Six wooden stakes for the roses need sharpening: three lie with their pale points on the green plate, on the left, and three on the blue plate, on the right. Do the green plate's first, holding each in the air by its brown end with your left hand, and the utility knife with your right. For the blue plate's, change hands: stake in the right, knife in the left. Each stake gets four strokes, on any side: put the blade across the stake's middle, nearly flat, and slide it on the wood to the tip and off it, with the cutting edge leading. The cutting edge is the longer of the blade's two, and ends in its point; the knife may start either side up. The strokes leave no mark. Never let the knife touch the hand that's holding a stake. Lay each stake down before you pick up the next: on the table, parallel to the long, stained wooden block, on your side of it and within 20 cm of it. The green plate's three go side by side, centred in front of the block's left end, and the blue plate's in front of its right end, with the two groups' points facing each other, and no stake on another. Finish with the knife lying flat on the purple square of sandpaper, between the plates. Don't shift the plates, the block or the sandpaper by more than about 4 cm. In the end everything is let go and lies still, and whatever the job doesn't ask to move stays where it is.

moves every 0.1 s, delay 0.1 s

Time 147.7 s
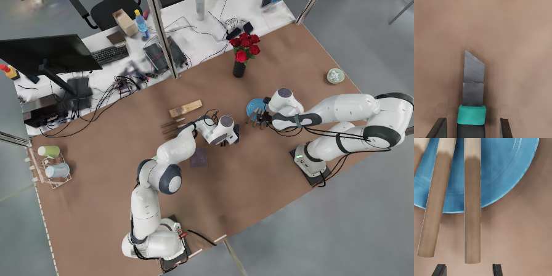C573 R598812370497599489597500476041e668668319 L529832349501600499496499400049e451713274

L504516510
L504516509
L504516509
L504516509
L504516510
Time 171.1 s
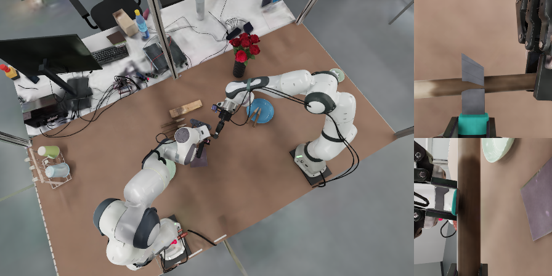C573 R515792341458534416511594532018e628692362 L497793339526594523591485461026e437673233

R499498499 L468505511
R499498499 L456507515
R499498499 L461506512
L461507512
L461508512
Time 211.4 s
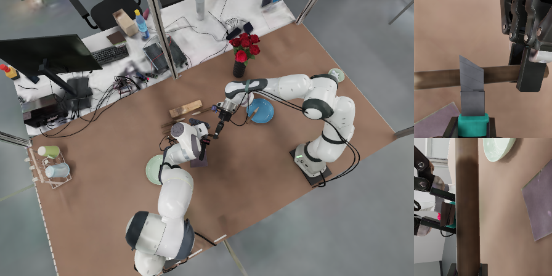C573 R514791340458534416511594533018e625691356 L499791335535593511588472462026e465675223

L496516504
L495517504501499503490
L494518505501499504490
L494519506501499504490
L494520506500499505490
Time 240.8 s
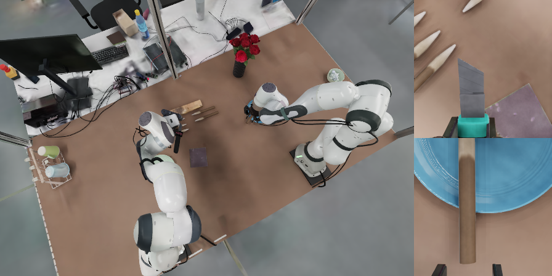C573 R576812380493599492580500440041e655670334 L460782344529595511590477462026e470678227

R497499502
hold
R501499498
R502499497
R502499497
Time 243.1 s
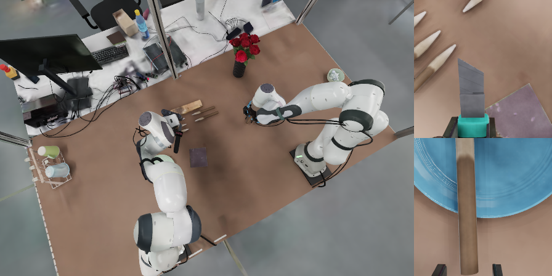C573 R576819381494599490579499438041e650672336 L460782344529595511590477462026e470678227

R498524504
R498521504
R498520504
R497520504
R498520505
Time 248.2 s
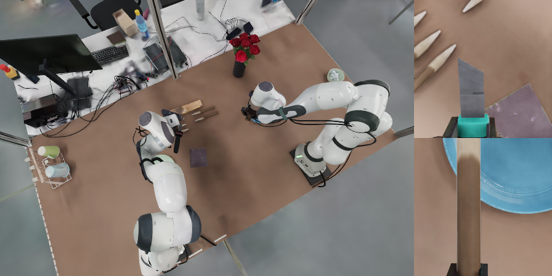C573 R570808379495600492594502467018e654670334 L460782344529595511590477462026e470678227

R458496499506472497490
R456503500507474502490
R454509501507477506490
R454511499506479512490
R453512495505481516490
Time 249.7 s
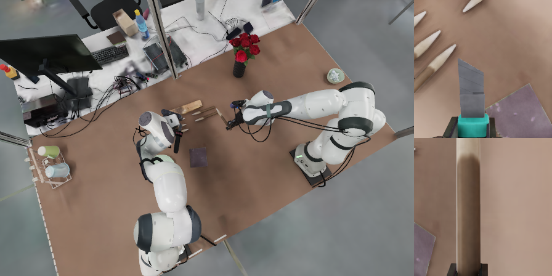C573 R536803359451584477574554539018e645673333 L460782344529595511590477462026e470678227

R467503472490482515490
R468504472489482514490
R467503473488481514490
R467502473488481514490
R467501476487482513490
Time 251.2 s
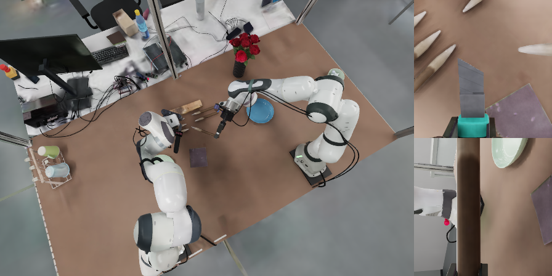C573 R515786339454533418509594532018e627687351 L460782344529595511590477462026e470678227

R498517499500496496490
R500518500500497495490
R500518500500497495490
R498516501499498496490
R497512501499499497490
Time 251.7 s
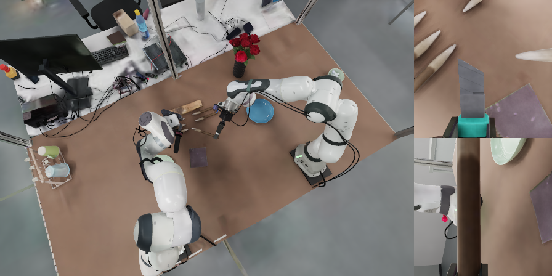C573 R515788339456534417509594533018e626688352 L460782344529595511590477462026e470678227

R497507501
hold
R500497500
R502496499
R502496499
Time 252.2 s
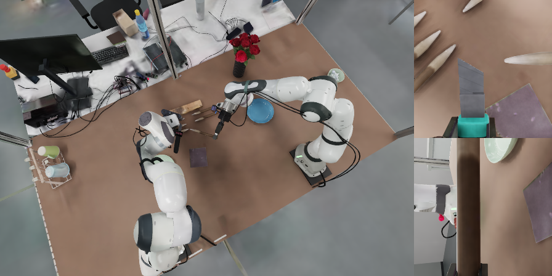C573 R514791339457534416511594532018e623691353 L460782344529595511590477462026e470678227

R503497499
R503497499
R503497499
R503497499
R503498499
R503499499
R504500499
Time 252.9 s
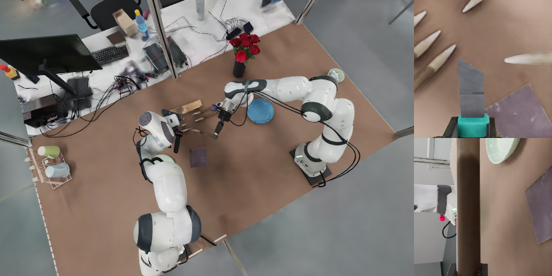C573 R513790340457534416510594533018e624691353 L460782344529595511590477462026e470678227

R503501499
R503501499
hold
hold
hold
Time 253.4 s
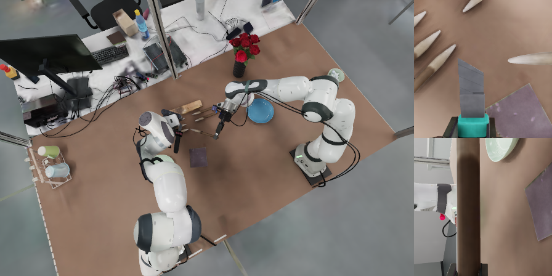C573 R514790339458534416511594532018e624690353 L460782344529595511590477462026e471678227

L514499495499500501490
L528498490497501502490
L532497488496500502490
L536497485496501502490
L536497484495501503490
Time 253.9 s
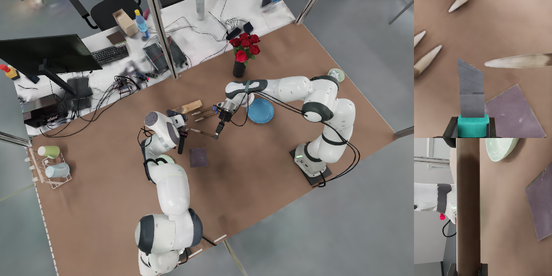C573 R515790339458534416511594532018e624690353 L468782342529595509589477461026e472678225

L536498482494501503490
L537500482494500504490
L538502484494500505490
L537503486494500505490
L537507489494501506490
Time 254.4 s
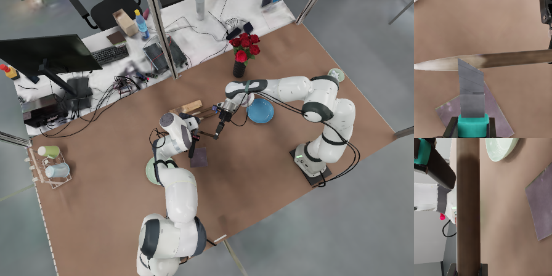C573 R515790339458534416511594532018e624690353 L485782336528596504589475461026e475678220

L536511492493501506490
L526510496494501505490
L513512501496500504490
L502513506497500503490
L498512508
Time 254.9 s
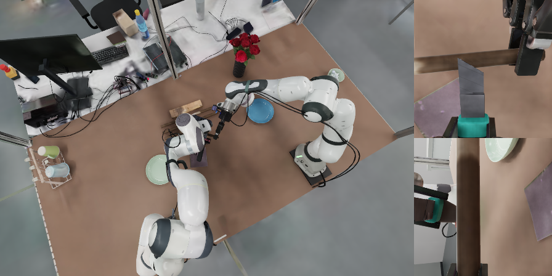C573 R514790339457534416511594533018e624690353 L497786332524597498589477461026e481681219

L499511509
L501509509
L503508509
L504508509
L504508510
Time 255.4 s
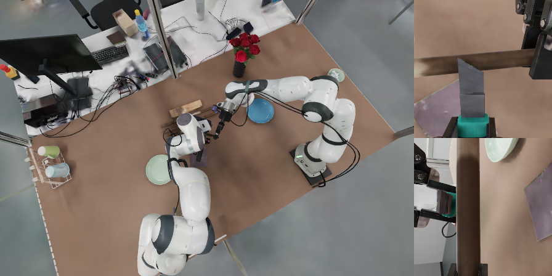C573 R514790339457534416511594533018e624690353 L496790333522597496590478462026e483683222

L504508510
L504508511
L503508511
L503508511
L503508511
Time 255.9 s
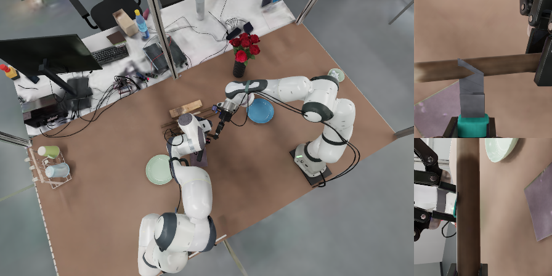C573 R514790339457534416511594533018e624690353 L496793333522597496590478463026e484685223

R500500500 L500500500500500500490
R500500500500500500490 L500500500
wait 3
Le500500500
L500502501
L501504502e507505501
L491504506e505506506
L481504511
L468506517
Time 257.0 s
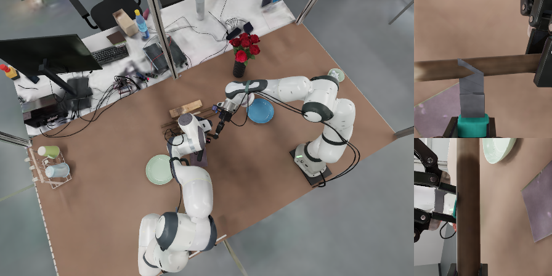C573 R514791340457535417511594533018e624690353 L496793334522598496591478464026e485685224

L459506522
L467505520
L468506521
L471507522
L477507520
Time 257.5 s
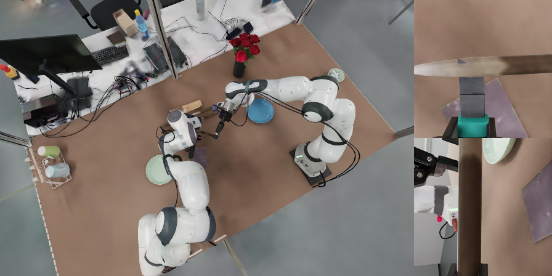C573 R514791340457535417511594534019e624690353 L482795339521598497591479465026e484687230

L472506521
L467505521
L472504519
L480489512
L490472506
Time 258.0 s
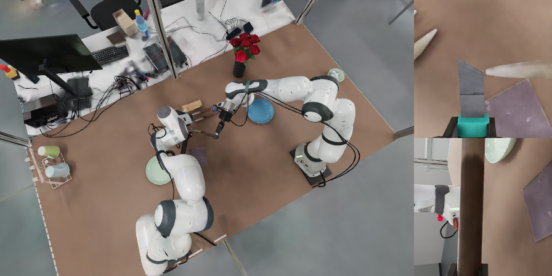C573 R514791340457535417511594533019e624690353 L469796344520598496592480465026e482689236

L499471503500503498490
L515473496500503498490
L529479488
L540483482
L546487478
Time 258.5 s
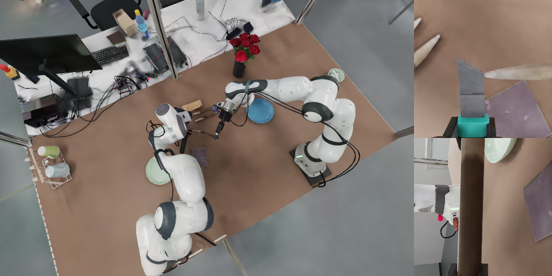C573 R514790339457535417511594533019e624690353 L471790345521598497591480464026e483689234

L547491477
L543494478
L539498481
L534499484499499497490
L530499487499499497490
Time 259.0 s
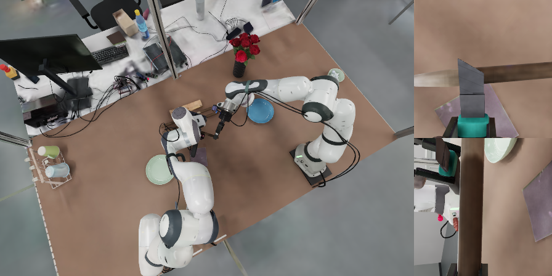C573 R514790339457535417511594533019e624690353 L489789339519598496591481462026e487688227

L526499490500499497490
L520499492500499496490
L514502496500498496490
L509505499499498496490e494496503
L507506501499498496490
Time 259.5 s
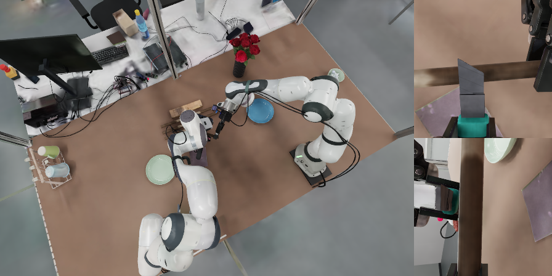C573 R514791340457535417511594533019e624690353 L496790336518598496591481462026e489688223

L506507503500498496490
L504507504500499496490
L503507505500499497490
L503507506500499497490
L503507506500499497490
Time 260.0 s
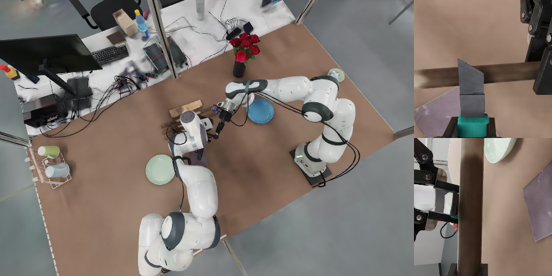C573 R514791340457535417511594533019e624690353 L497792335520598495591480463026e489688224

L503507507
L503506507
L500500500500500500490
R500500500 L500500500
hold
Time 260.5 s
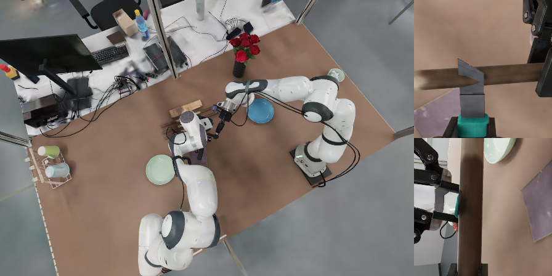C573 R515791340457535417511594533019e624690353 L497793336520598495591479464026e489689225

hold
L502502500
L503504501
L493505505
L482506508
L469507514
L457509519
L464509516
L463509517
L464510518
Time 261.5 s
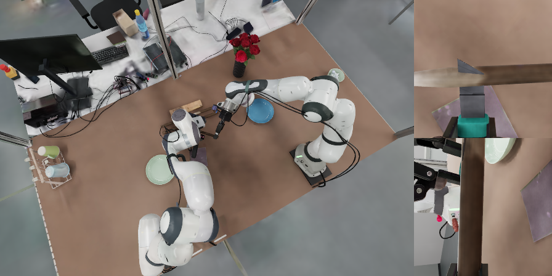C573 R514791340457535417511594534019e624690353 L486795340520598496592479466026e487689229

L471509517
L466508518
L462508519
L468507517
L475492509
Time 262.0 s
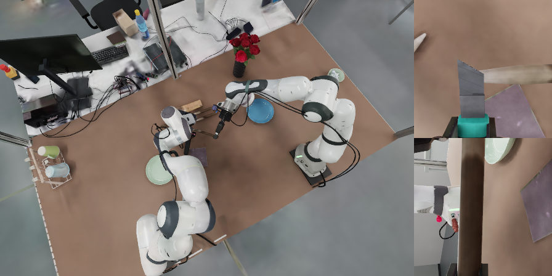C573 R514791340457535417511594534019e624690353 L473796344521598497592479465026e484690235

L485476502
L494475499
R500501502 L512476493
R500501502 L528480487
R500501502 L541483481
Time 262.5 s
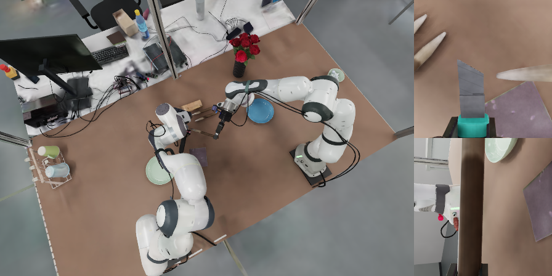C573 R515790339457534416511594533019e624690353 L469792346519598496592481464026e484690236

R500501502 L533487482
R500501502 L533491481
R500501502 L533494481498499497490
R500501502 L536496481499499497490
R500501502 L539498481499499497490
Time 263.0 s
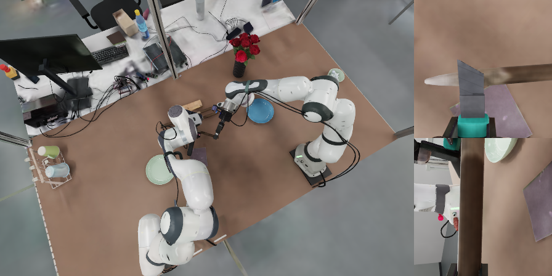C573 R515790339457534416511594533019e624690353 L483790341518598496591482463026e488690229

R500501502 L538499483500499497490
L533499486500499496490
L527499489500498496490
L520498492499498495490
L514501496499498495490
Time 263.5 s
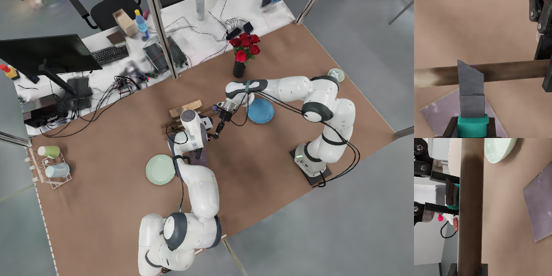C573 R515790340457534417511594533019e624690353 L495791336516599495591483462026e490689224

L509504500500498495490
L508506502500498495490
L507507503500498495490
L506507503499498495490
L505506504500499496490
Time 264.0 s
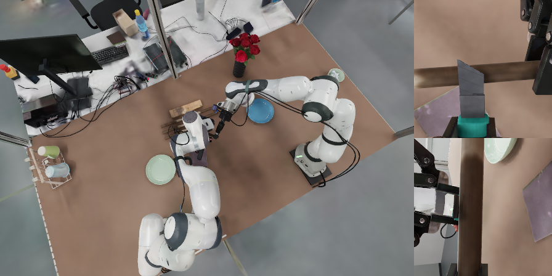C573 R515790340457535417511594533019e624690353 L497793335517598495591483463026e491690223

L504505505500499496490
L504505505500499496490
L505506505500499496490
R500500500 L500500500500500500490
R500500500 L500500500
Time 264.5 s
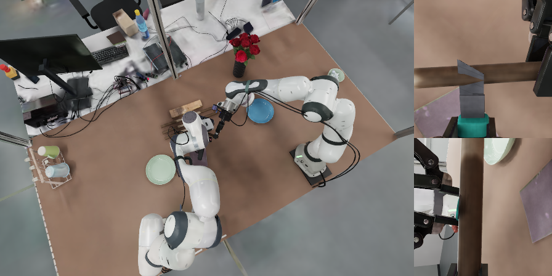C573 R514791341457535417511593534019e624690353 L497794336518598495591482464026e490690225

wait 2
L500501501
L500503502
L490504506
L480504510
L466506516
L456507520
L463507517
L463508519
